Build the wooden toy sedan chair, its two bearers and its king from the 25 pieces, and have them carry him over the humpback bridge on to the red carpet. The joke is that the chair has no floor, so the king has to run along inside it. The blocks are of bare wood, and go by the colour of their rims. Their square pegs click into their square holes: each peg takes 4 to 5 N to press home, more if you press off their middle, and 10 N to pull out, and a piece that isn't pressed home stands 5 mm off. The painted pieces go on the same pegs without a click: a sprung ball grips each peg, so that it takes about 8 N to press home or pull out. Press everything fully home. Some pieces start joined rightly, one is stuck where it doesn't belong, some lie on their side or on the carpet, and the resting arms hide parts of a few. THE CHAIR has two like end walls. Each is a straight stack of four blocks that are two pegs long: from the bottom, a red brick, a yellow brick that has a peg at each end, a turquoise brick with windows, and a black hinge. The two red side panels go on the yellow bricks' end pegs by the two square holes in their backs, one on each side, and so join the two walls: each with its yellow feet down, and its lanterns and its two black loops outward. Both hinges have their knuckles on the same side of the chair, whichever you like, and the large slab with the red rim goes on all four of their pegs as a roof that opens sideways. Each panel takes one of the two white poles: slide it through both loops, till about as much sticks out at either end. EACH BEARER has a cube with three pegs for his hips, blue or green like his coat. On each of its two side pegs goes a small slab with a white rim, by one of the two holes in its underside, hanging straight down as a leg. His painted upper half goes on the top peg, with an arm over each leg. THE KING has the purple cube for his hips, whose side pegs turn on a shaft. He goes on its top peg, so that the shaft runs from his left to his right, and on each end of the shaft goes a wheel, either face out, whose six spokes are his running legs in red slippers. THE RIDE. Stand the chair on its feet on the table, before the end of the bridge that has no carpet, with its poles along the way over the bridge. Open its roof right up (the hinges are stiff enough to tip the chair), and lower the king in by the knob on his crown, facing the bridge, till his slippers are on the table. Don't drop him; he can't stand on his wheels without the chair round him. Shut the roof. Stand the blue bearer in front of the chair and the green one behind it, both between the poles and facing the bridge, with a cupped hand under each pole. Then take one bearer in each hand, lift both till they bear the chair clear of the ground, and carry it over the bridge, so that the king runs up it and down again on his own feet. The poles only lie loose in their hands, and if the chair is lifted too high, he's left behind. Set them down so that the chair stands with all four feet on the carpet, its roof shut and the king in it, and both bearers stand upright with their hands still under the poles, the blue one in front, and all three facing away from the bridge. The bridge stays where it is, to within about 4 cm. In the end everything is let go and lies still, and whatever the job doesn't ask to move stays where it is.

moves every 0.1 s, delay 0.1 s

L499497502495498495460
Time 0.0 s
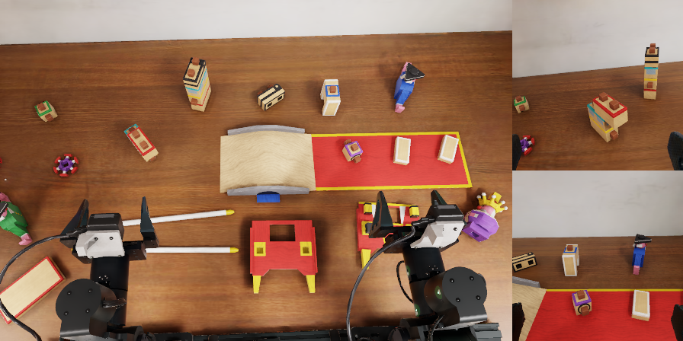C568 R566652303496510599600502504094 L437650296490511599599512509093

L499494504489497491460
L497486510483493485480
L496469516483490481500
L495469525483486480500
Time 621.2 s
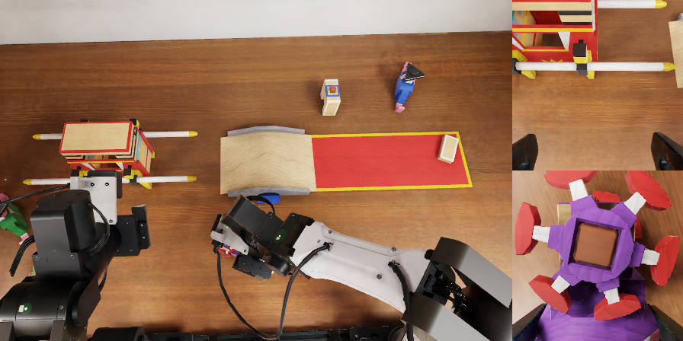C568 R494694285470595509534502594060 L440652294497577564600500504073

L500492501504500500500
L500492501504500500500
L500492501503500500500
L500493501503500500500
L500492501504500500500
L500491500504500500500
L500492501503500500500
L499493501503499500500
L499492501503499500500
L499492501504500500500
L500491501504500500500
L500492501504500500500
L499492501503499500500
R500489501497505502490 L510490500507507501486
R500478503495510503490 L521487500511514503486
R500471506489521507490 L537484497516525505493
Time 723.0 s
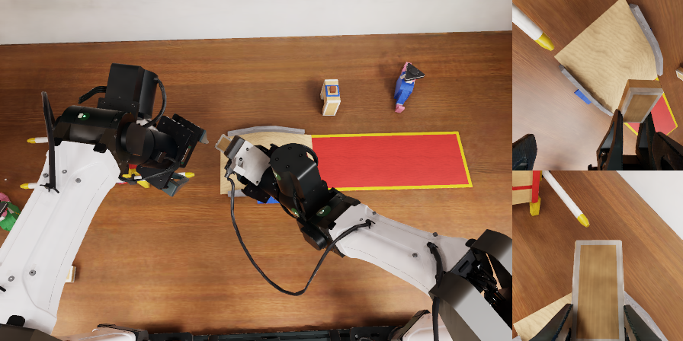C568 R488663326437546563552464577031 L470653316540589523546459578074

R492492482506495499490 L504496504
R499494488504498499490 L504495504
R502494492504499500490 L504495504
R502493492503499500490 L504495504
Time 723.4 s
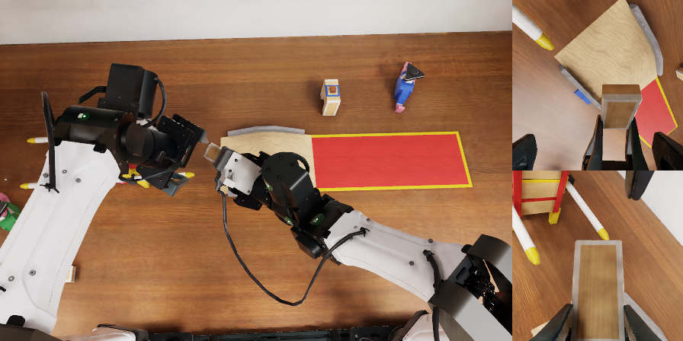C568 R485662322434544561548461579031 L470653316540589523546459578074

R502494492503499500490 L504495504
R502494492503499500490 L504495504
R502495492503500499490 L504496503
R502495492503500499490 L503497502
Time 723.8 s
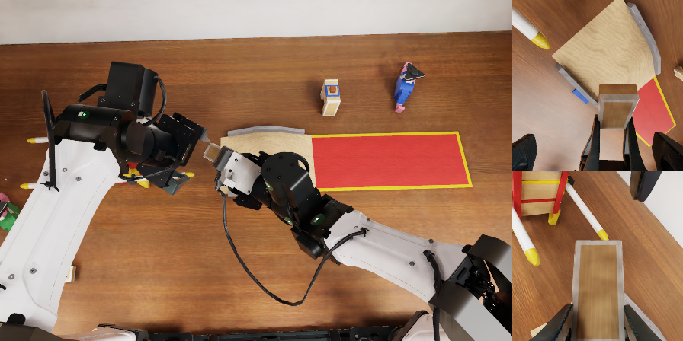C568 R485662322434544561548461579031 L471652317541588524546458578074

R502495492503499500490 L502499501
R502495492503499500490 L501499500
R502495492503499500490
R502495492
R502495492
R502496489503499499490
R503496485504499498490
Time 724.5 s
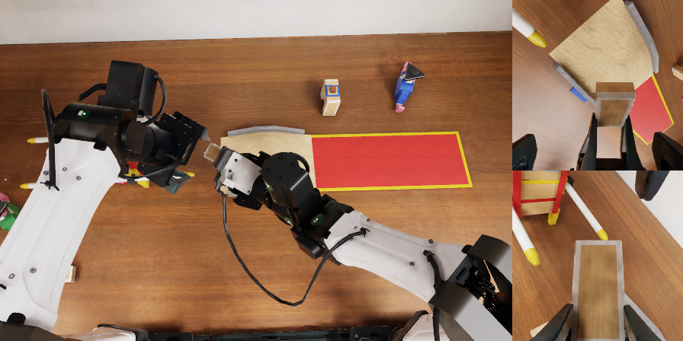C568 R485662322434544561548461579031 L471652317541588524546458578074

R502496488504499498490
R502497492503500498490
R502497499502500500490
R501496503501501501490
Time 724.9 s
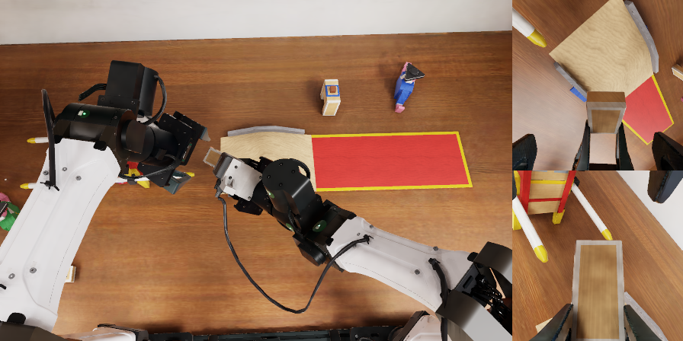C568 R485661320434544561546459579031 L471652317542588523546458578074

R501496502
R500496501
R500496501
R500496501
R500496501
R500496501
R500496501
R500496501
R500497500
R499497500
R500498500
R500498500
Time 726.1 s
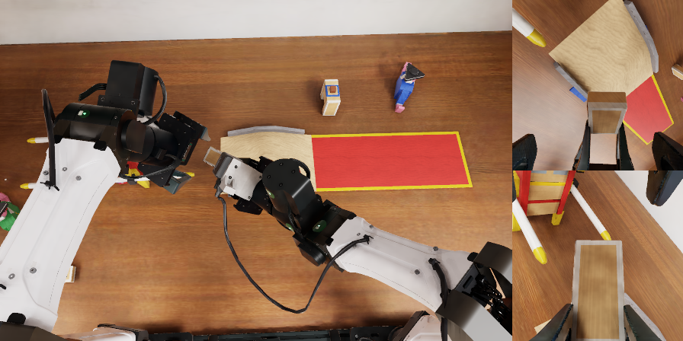C568 R485661320434543562546459578030 L471652317542588524546457578074

R500498500
R500498500
R500498501
R500498500
R500498500
R501498501
R501498501
R500498500
R500498500
R500498500 L506507505
R500498500 L511513508501501500500
R500498500 L510515507
R501498501 L507522502
R501498501 L504525500497499502500
